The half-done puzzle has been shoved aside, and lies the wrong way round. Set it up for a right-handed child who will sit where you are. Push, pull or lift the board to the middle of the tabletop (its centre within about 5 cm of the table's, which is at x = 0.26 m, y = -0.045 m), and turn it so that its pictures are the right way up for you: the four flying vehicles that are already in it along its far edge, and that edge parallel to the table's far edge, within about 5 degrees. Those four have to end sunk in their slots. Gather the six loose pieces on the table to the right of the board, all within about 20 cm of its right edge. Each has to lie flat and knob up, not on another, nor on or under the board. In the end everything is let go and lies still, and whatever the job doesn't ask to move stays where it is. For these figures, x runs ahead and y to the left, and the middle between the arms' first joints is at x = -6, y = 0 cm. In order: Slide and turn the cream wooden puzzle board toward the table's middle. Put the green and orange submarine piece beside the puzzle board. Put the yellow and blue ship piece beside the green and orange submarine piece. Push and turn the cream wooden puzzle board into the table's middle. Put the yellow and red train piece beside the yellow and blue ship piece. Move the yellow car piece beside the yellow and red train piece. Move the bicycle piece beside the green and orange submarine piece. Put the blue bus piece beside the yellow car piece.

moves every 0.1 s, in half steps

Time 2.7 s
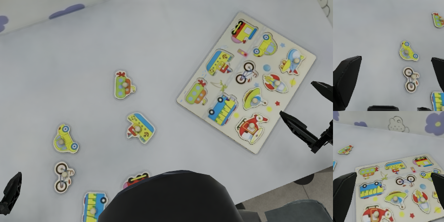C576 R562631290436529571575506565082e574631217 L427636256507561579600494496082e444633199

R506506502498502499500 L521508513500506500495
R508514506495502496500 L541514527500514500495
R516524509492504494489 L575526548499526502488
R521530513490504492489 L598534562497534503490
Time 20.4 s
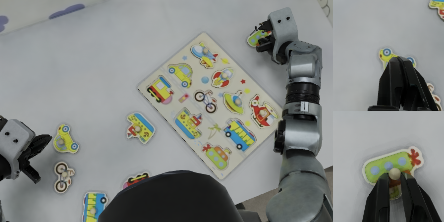C576 R564674341479575563595501531011e560629270 L440658275546571554577499436000e439630210

hold
hold
hold
hold
R500498500500500500529
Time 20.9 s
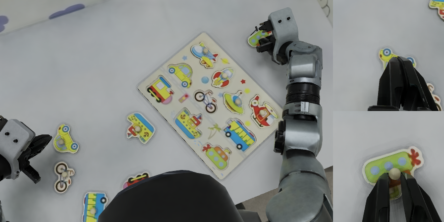C576 R564674341479575563595500531014e560629270 L440658275546571554577499436000e439630210

R500494500500500500529
R499486502500498500522
R497480501
R485450494503492499500
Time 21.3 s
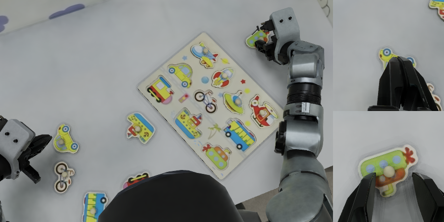C576 R564673340479576562595501531039e561629269 L440658275546571554577499436000e439630210

R473422487503488499500
R434428460503474499500
R402450438501460498500
R381476421501452498500
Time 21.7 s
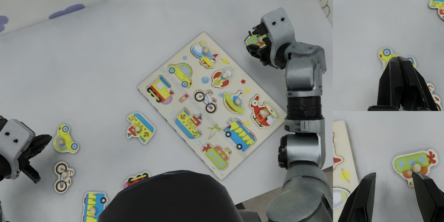C576 R553664332469576557589502545039e563633264 L440658275546571554577499436000e439630210

R377484421503448499500
R376494419503448499500
R377496419503450499500
R376498417503450499500
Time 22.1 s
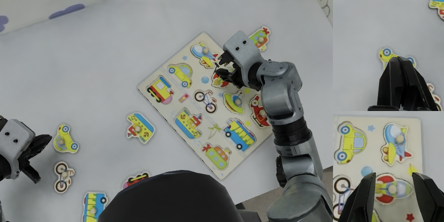C576 R532663318454576546572502569039e562637258 L440658275546571554577499436000e439630210

R380500414503450499500
R382502413503450499500
R382502413503450499500
R382504413501450498500
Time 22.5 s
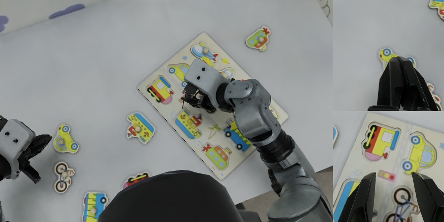C576 R512664303442576530548502588039e559639256 L440658275546571554577499436000e439630210

R382504413501450498500
R386506414501452498500
R390506416503454499500
R415506433503462497500
